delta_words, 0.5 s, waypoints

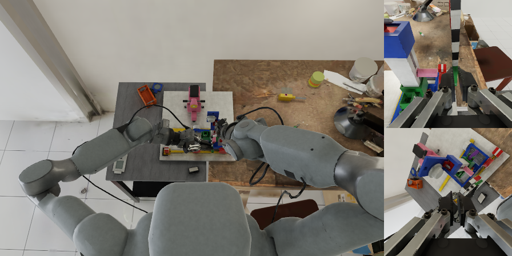R 77 940 401, -23 88 42, 49 48 -73, 11. L 63 1082 394, 90 44 -6, -3 -9 -100, 7. Camera 1229, -1 91 40, 100 1 0

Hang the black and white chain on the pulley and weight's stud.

R close 1 L left 23 up 12 away 53 tipaway 5 tipleft 3 close 7
